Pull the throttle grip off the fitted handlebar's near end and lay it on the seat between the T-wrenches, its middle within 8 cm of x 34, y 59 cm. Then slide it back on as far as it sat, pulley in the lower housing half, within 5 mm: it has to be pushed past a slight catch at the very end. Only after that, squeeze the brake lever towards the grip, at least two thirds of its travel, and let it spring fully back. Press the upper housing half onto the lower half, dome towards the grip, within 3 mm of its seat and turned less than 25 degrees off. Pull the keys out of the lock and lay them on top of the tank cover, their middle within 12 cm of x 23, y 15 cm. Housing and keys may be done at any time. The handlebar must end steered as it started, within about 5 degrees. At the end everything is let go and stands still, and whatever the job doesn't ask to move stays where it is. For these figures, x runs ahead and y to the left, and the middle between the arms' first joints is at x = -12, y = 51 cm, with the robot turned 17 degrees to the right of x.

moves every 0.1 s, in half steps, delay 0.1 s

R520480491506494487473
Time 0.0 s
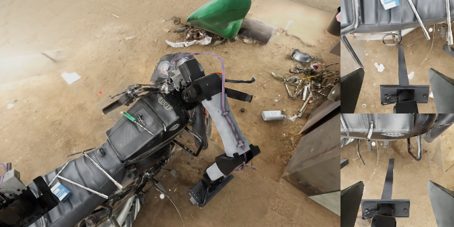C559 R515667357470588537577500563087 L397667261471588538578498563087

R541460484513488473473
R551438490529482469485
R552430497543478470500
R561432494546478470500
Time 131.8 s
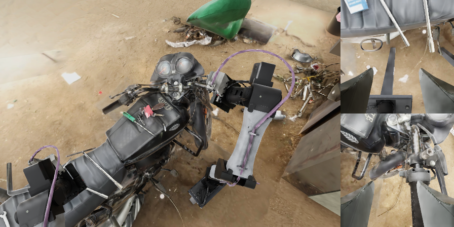C559 R543644357444559558539457581058 L412680277471588538578499563062

hold
hold
hold
hold
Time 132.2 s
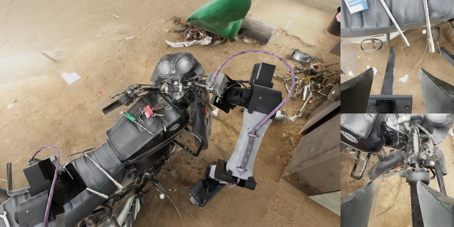C559 R543644357444559558539457581058 L412680277471588538578499563062

hold
hold
hold
hold
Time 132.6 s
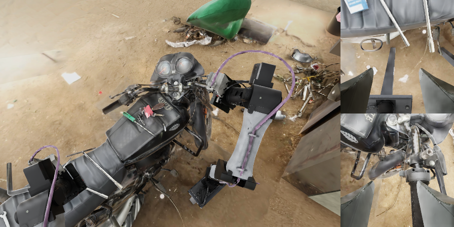C559 R543644357444559558539457581058 L412680277471588538578499563062

hold
hold
hold
hold
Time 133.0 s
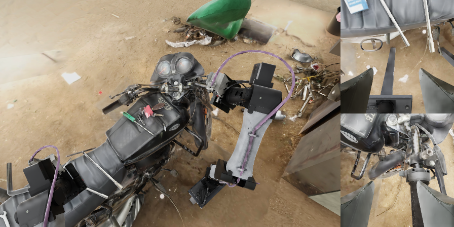C559 R543644357444559558539457581058 L412680277471588538578499563062

done
